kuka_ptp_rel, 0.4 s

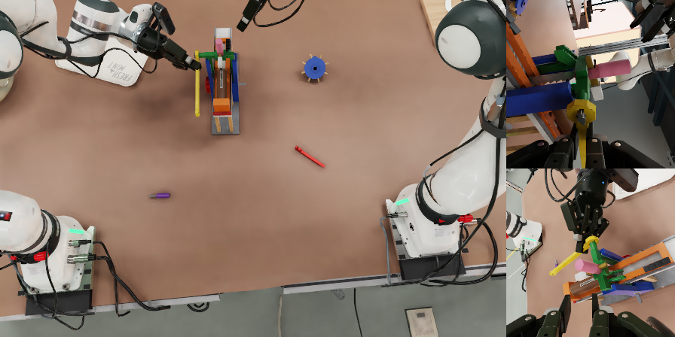R joints 28 19 3 -98 46 109 -50, 461 -52 309, -37 59 -72, 75 -26 -60, 27. L joints -13 39 -7 -104 -72 88 62, 418 88 208, -56 -82 -7, -17 4 99, 12. Camera -210 -24 1088, 33 -2 -94, -9 -100 -1

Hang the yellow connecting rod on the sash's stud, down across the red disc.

R: GRIP(26.7)
L: PTP_REL {A1 -0.87, A2 -3.03, A3 0.05, A4 -1.95, A5 1.93, A6 4.83, A7 7.53}
L: GRIP(0.3)
